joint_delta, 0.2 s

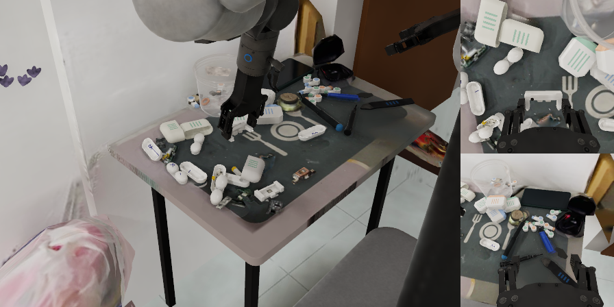R joints -59 15 2 -128 9 15 3, 254 -219 162, 79 14 -59, 16 -99 -2, 72. L joints -50 26 90 -83 -119 24 59, 394 72 50, 21 -2 -98, -12 -99 -1, 53. Camera -119 650 579, 54 -58 -61, -73 -68 0

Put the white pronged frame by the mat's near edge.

R500500500500500500500499 L516476529438521490529489
